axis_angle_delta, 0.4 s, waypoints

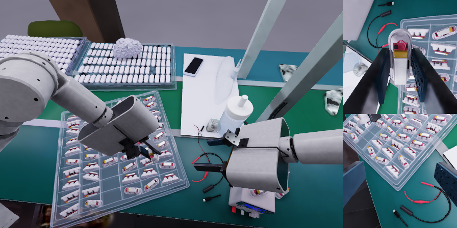R 400 -22 225, 21 65 -73, 84 -50 -20, 78. L 413 124 200, -10 -49 -87, -30 84 -45, 22. Camera 254 66 635, 56 1 -83, 1 -100 -1

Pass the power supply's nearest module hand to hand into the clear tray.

right position: -1.8 -4.6 0.2; rotation: -0.36 0.42 -0.83 33.1; gripper: 7.8
left position: -1.7 6.1 -3.9; rotation: 0.37 0.33 0.87 34.4; gripper: 0.6
